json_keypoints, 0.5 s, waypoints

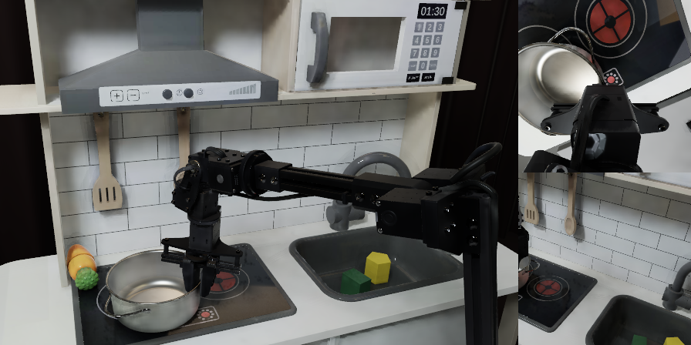R 318 157 52, 3 4 -100, -55 -83 -5, 7. Camera -199 326 419, 84 -40 -37, -41 -91 4
{"arm": {"points": [313.9, 152.2, 171.6, 324.9, 168.5, 52.4, 310.2, 146.3, 51.0]}}

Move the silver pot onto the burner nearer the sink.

{"arm": {"points": [317.8, 149.4, 193.8, 324.4, 160.2, 74.0, 313.2, 143.7, 73.6]}}
